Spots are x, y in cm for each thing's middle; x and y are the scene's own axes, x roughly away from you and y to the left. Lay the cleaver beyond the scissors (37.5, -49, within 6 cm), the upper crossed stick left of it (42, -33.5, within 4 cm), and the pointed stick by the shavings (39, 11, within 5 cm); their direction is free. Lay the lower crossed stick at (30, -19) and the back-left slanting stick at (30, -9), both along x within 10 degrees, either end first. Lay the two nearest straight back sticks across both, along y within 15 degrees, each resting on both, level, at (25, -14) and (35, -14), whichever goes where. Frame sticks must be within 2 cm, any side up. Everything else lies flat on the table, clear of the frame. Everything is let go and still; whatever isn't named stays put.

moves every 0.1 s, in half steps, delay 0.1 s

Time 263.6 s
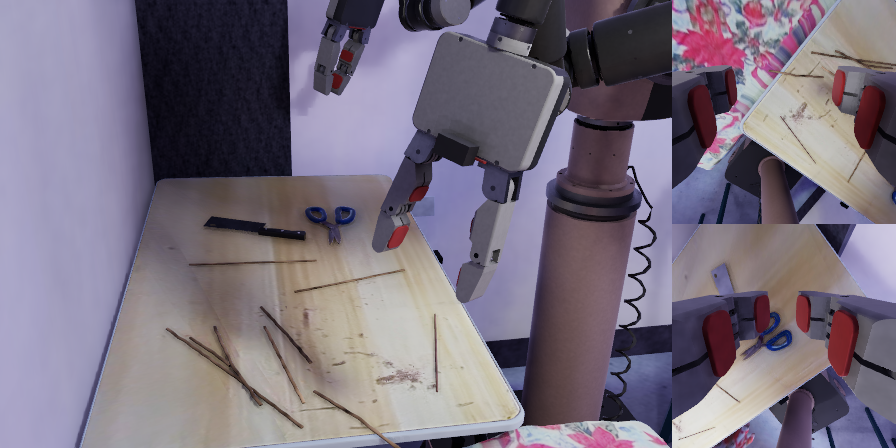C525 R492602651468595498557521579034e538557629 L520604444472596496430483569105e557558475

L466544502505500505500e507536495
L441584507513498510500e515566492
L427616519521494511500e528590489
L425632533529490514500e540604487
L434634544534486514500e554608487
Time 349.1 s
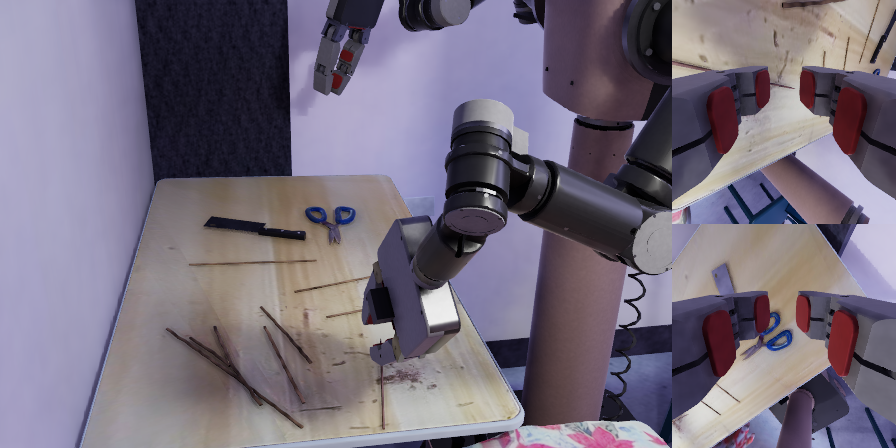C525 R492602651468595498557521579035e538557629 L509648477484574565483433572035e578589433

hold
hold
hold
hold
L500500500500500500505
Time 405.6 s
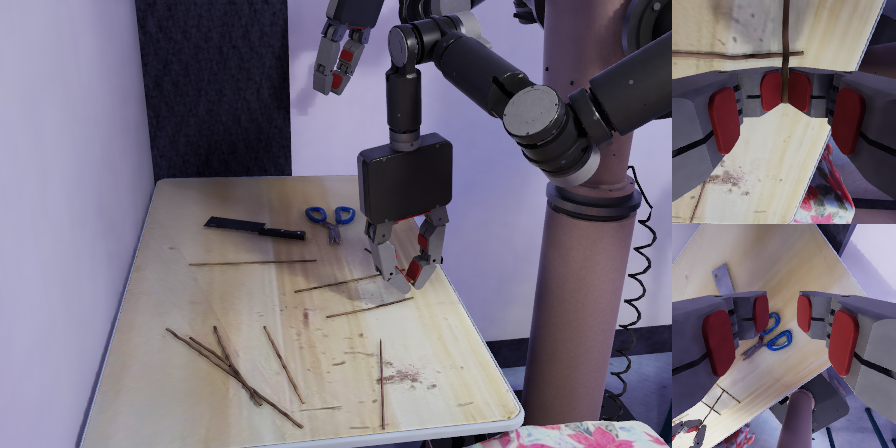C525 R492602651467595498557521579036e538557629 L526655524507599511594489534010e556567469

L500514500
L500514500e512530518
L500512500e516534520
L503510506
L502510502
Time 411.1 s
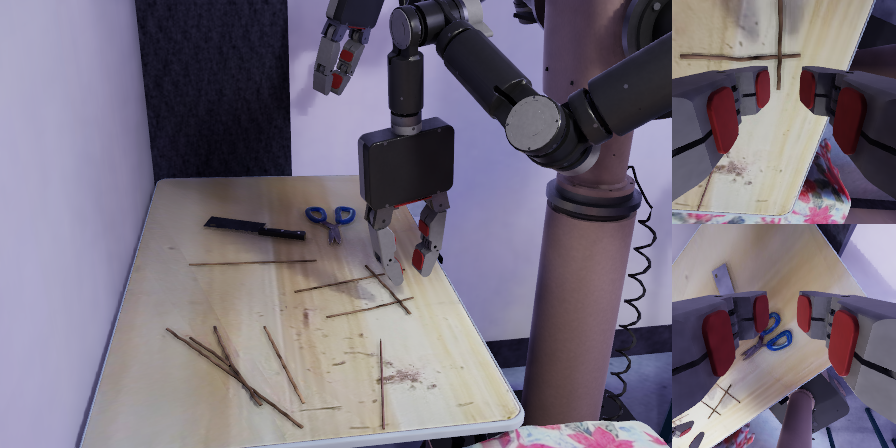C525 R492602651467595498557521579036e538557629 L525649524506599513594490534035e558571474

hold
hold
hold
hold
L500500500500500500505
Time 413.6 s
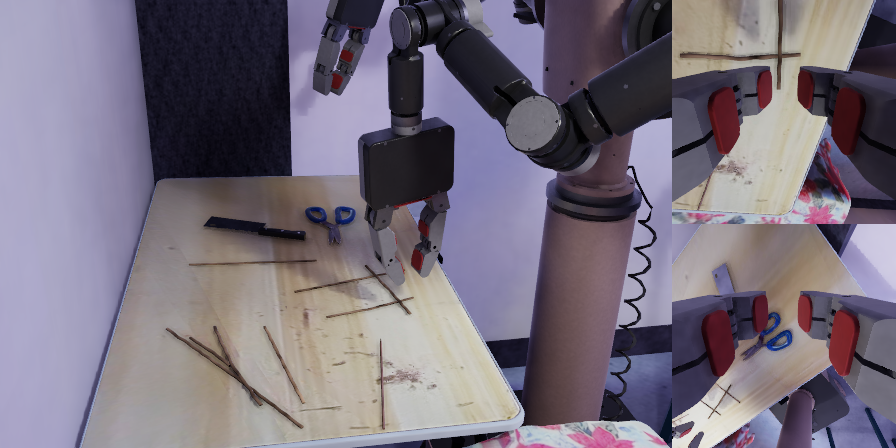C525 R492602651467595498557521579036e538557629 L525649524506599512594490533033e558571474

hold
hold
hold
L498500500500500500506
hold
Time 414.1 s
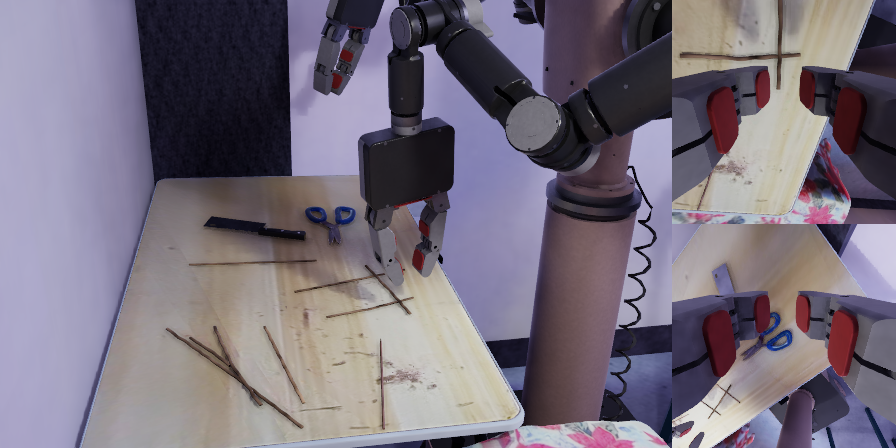C525 R492602651467595498557521579035e538557629 L525649524506599512594490534037e558571474

hold
hold
hold
hold
hold
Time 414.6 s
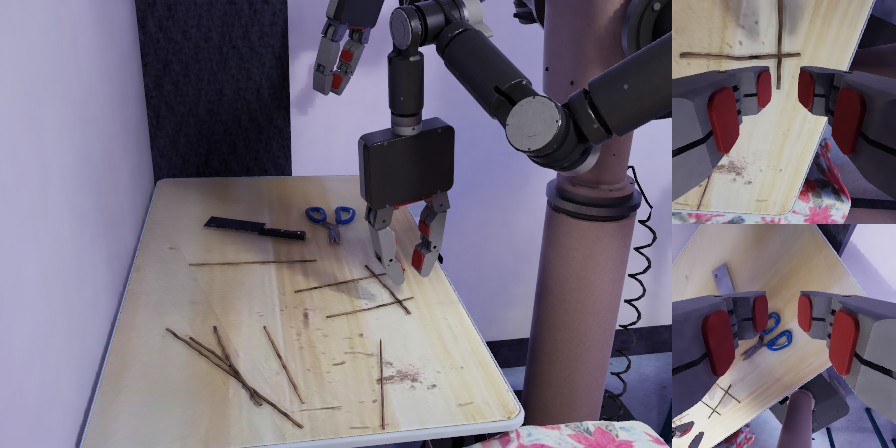C525 R492602651467595498557521579037e538557629 L525649524506599512594490534033e558571474

L500500500500500500505
hold
hold
hold
hold
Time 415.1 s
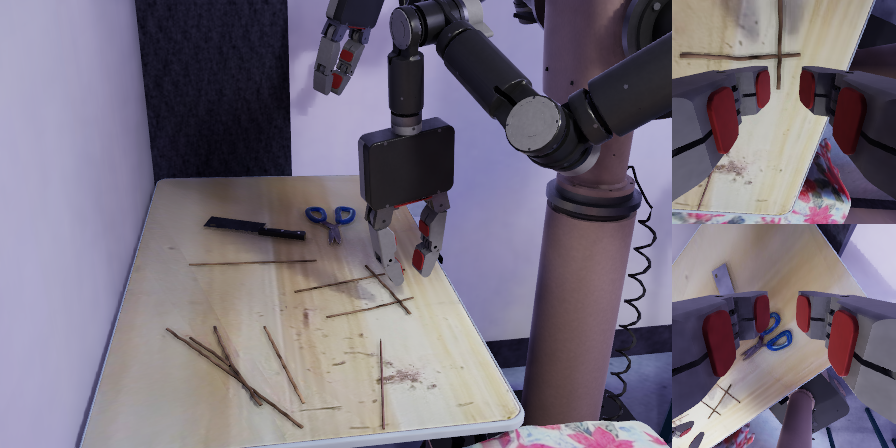C525 R492602651467595498557521579034e538557629 L525649524506599512594490533037e558571474

hold
hold
hold
hold
hold
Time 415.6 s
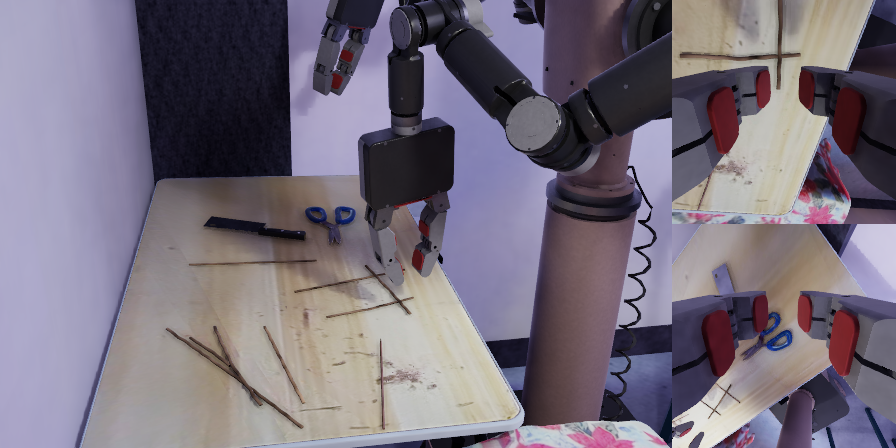C525 R492602651467595498557521579037e538557629 L525649524506599512594490533034e558571474

L500500500500500500505
hold
hold
hold
hold
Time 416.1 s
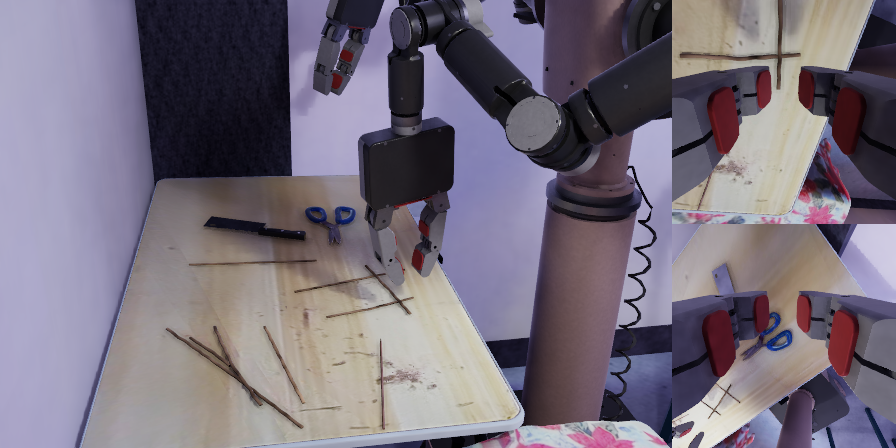C525 R492602651467595498557521579034e538557629 L525649524506599512594490533036e558571474

hold
hold
L500500500500500500505
hold
hold
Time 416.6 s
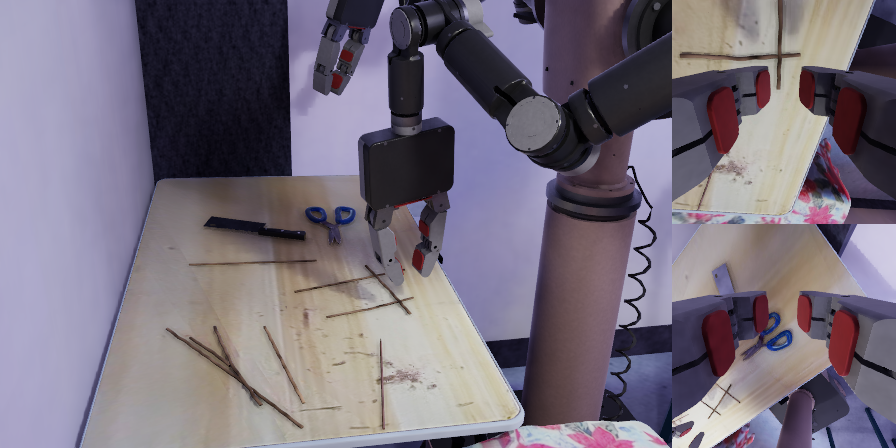C525 R492602651467595498557521579037e538557629 L525649524506599512594490533034e558571474

hold
hold
hold
hold
L500500500500500500506
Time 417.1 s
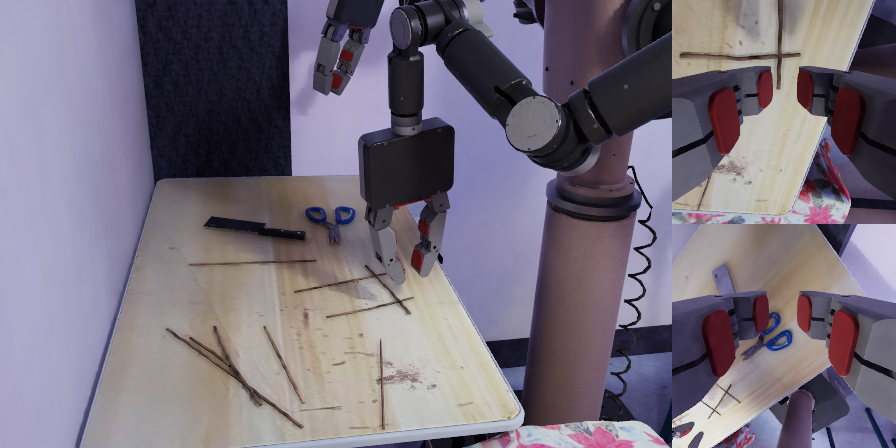C525 R492602651467595498557521579034e538557629 L525649524506599512594490533034e558571474

hold
hold
hold
hold
hold
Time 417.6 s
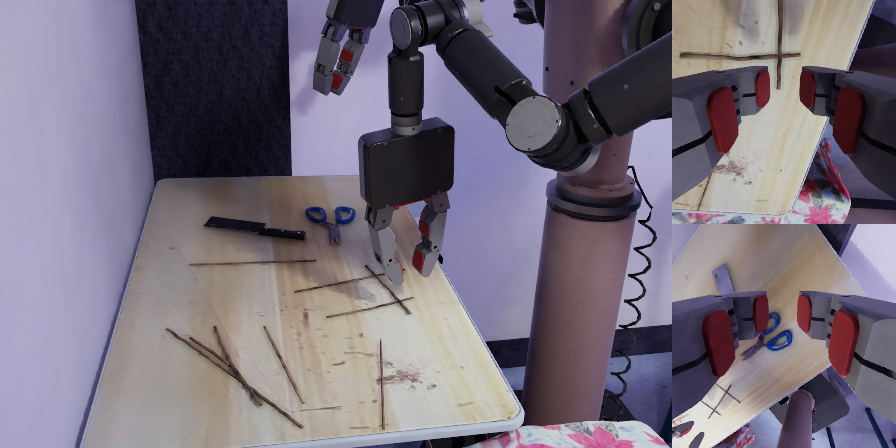C525 R492602651467595498557521579037e538557629 L525649524506599512594490533035e558571474

hold
L500500500500500500505
hold
hold
L500500500500500500505
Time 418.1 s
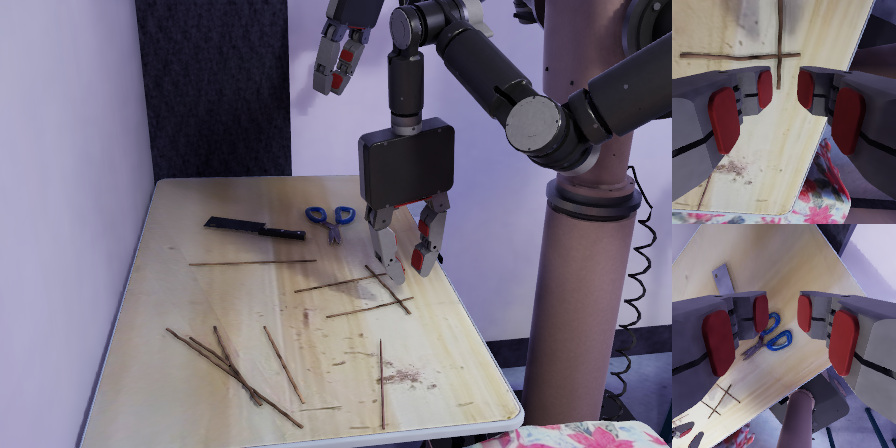C525 R492602651467595498557521579035e538557629 L525649524506599512594490533034e558571474

hold
hold
hold
hold
hold
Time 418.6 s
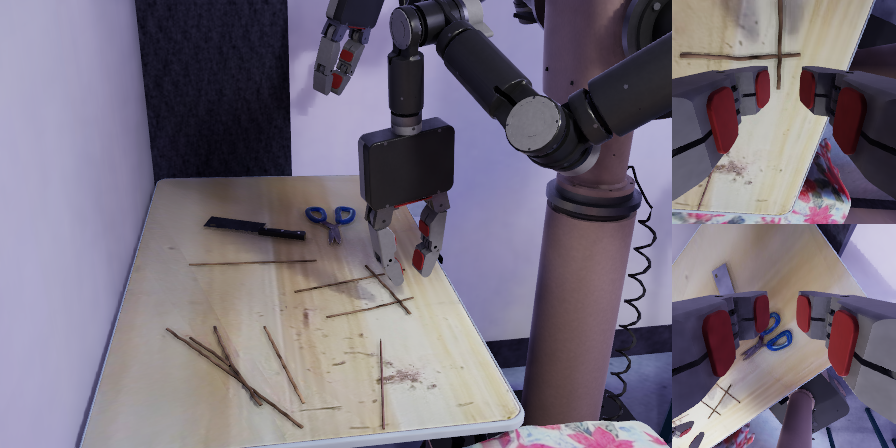C525 R492602651467595498557521579036e538557629 L525649524506599512594490533036e558571474

hold
L500500500500500500505
hold
hold
hold
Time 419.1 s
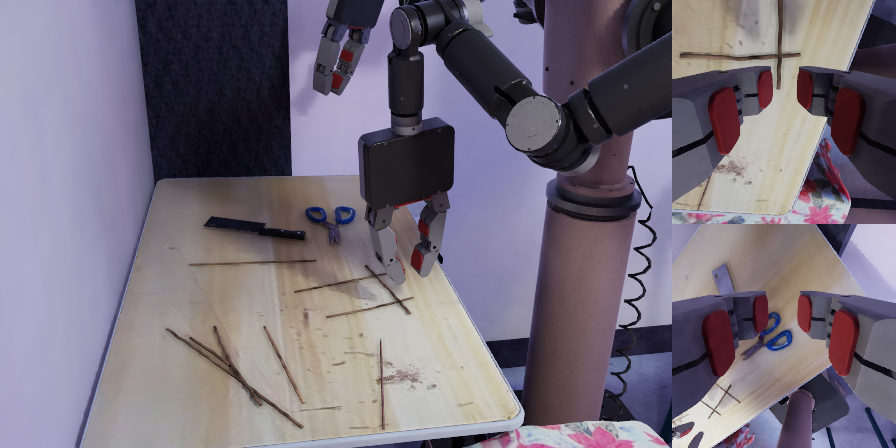C525 R492602651467595498557521579035e538557629 L525649524506599512594490533033e558571474

hold
hold
L496502500500502500500e500502498
L484506498503506504506e501506490
L468512496507510509500e503514478
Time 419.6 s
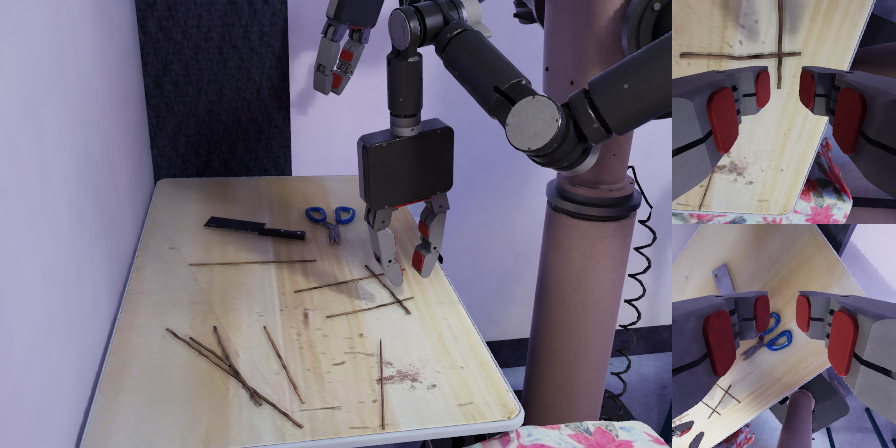C525 R492602651467595498557521579035e538557629 L524649524506599513594490532036e559571473

L455518488508514513500e504518468
L442518483510518517505e505522460
L429520475511522522500e508524455
L420520466509524525500e510526449
L415516455506526529500e513526447
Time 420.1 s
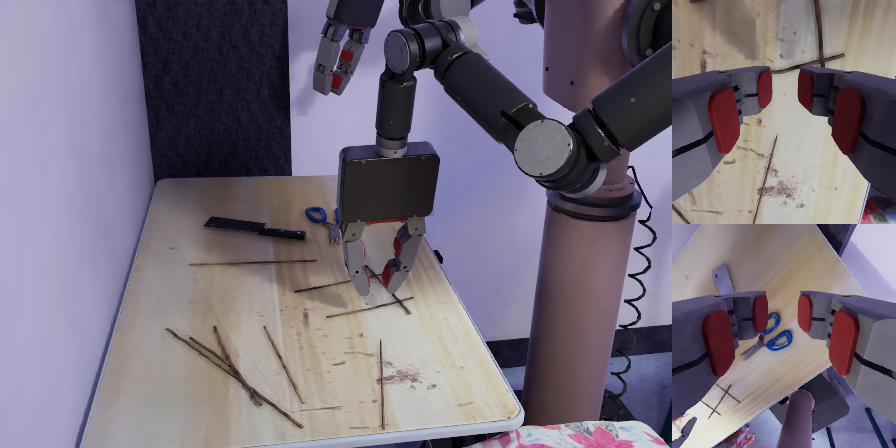C525 R492602651467595498557521579036e538557629 L509653520493597522599504514034e560576464

L412510447502528532500e515526443
L413506439500528534500e519524442
L416500433496530536500e521522442
L420494430492528535505e521518444
L426490430490526533500e523514448
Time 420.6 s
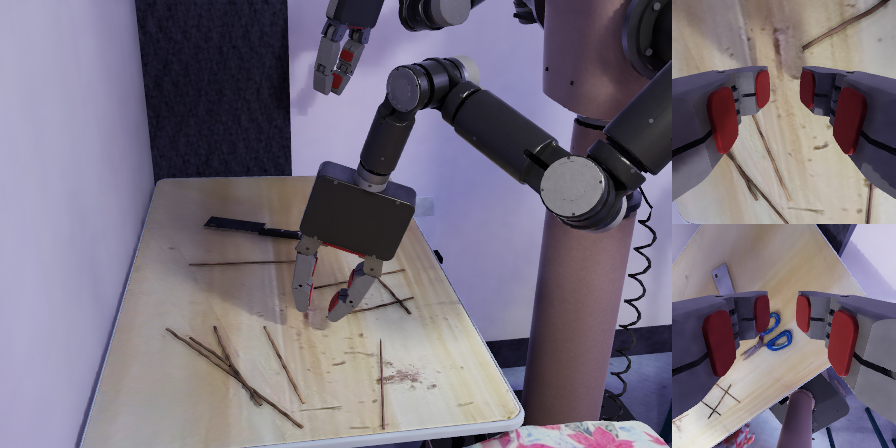C525 R492602651467595498557521579035e538557629 L486655506470591527593535486037e565582449

L436486434488524531500e522512454
L447484439487520527500e521510460
L460484451487518523500e518506466
L470488462490514517500e515506474
L485494478495506509500e510504485
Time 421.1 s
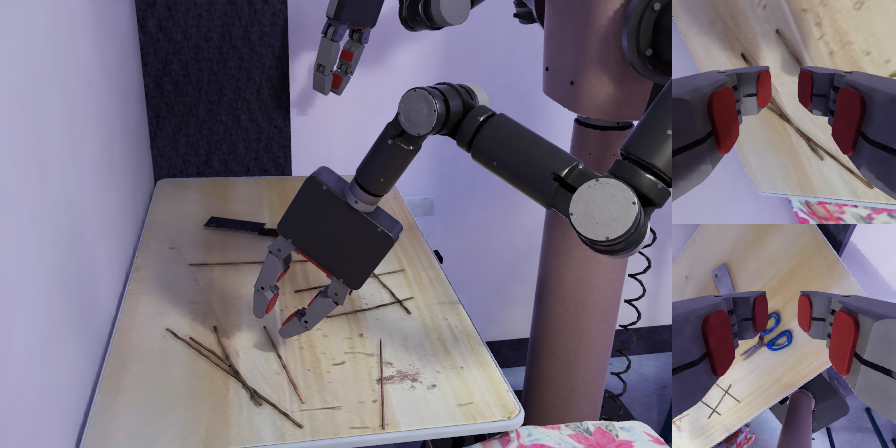C525 R492602651467595498557521579037e538557629 L471651491453584526576554463033e569585439

L495498491500502504506e505502495
hold
hold
hold
hold
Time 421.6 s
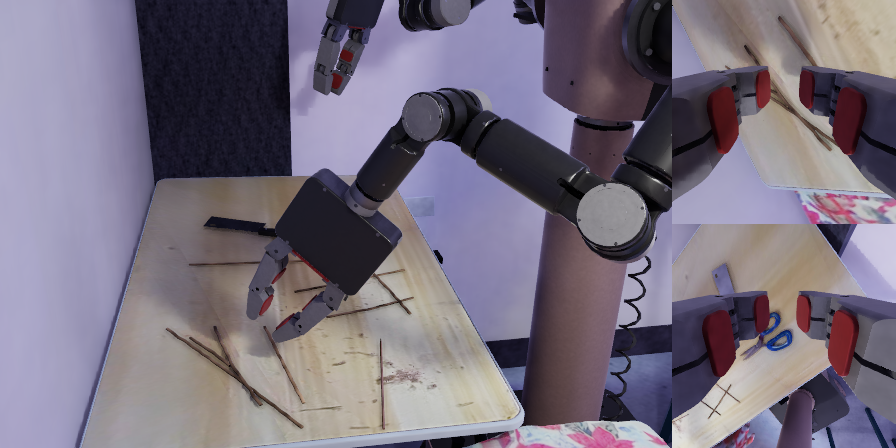C525 R492602651467595498557521579034e538557629 L469650489451583526574555461037e571585437

hold
hold
L500500500500500500505
hold
hold
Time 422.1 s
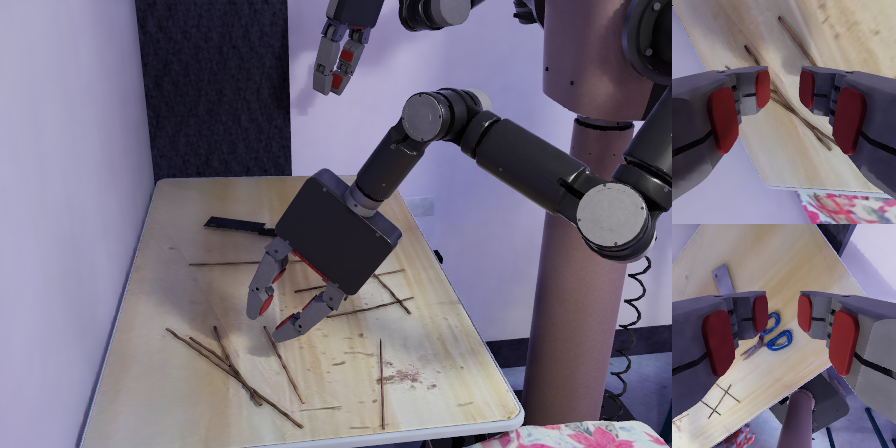C525 R492602651467595498557521579037e538557629 L469650489451583526574555461034e571585437

hold
hold
hold
hold
hold
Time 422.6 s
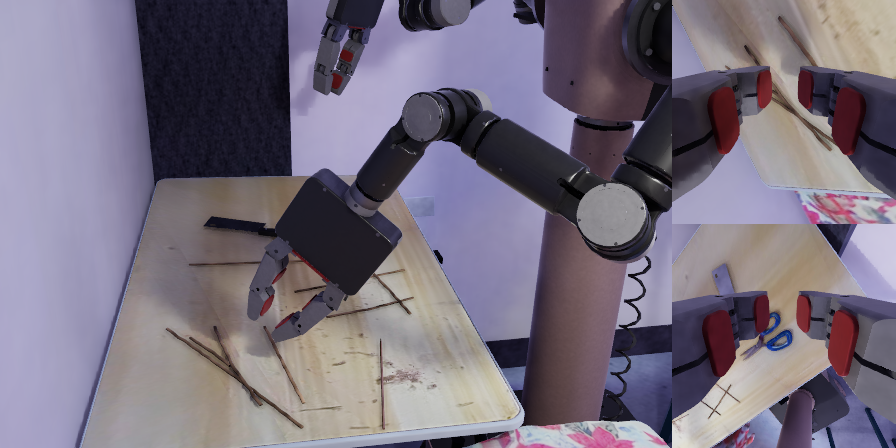C525 R492602651467595498557521579034e538557629 L469650489451583526574555461035e571585437

hold
hold
L500500502500500500505
L500500500
hold
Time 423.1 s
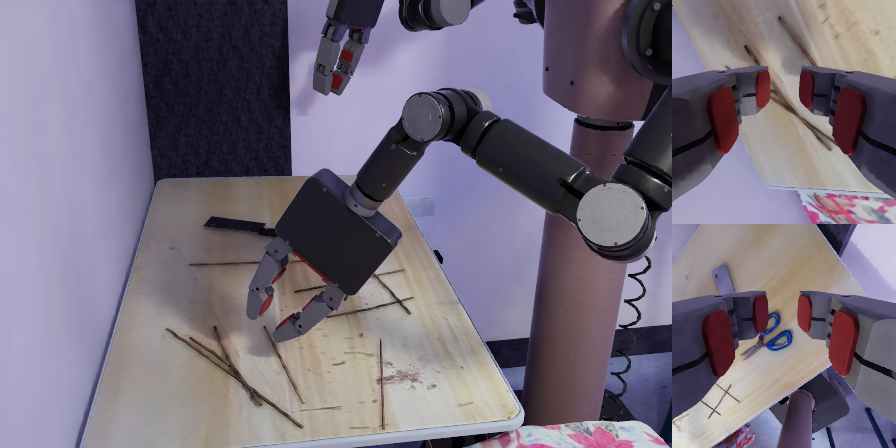C525 R492602651467595498557521579037e538557629 L469650489451583526574555461034e571585437

hold
hold
hold
hold
L500500500500500500505
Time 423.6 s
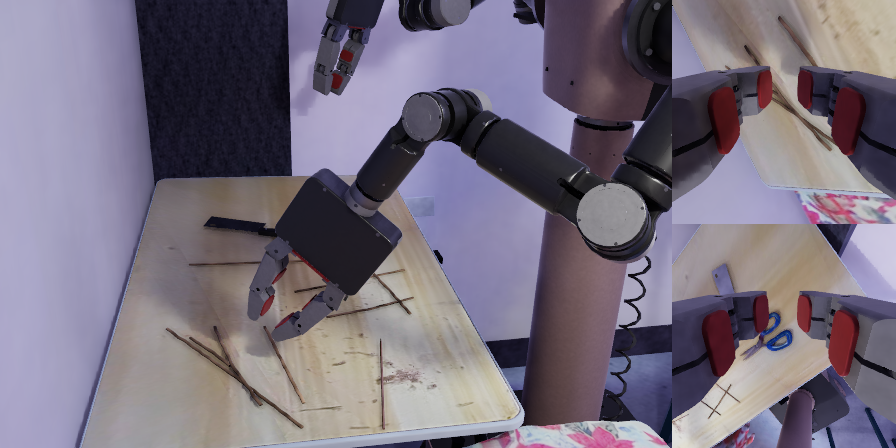C525 R492602651467595498557521579035e538557629 L469650489451583526574555461035e571585437

hold
hold
L500500502500500500505
hold
hold
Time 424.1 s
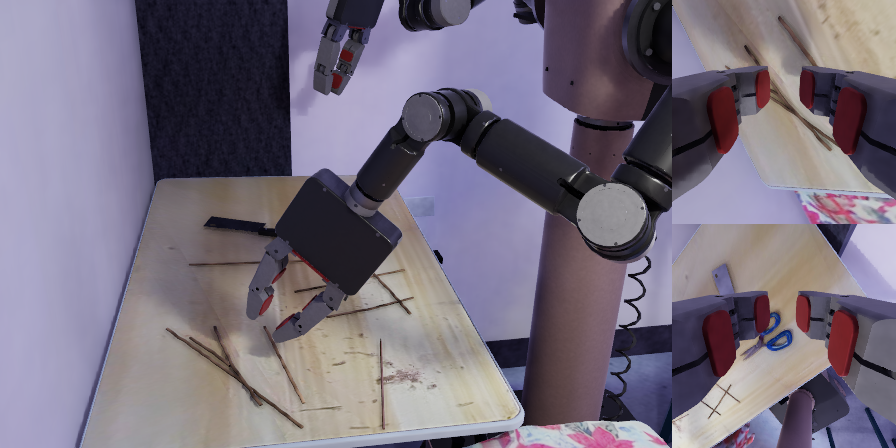C525 R492602651467595498557521579035e538557629 L469650489451583526574555461035e571585437

hold
hold
hold
hold
L500500500500500500505
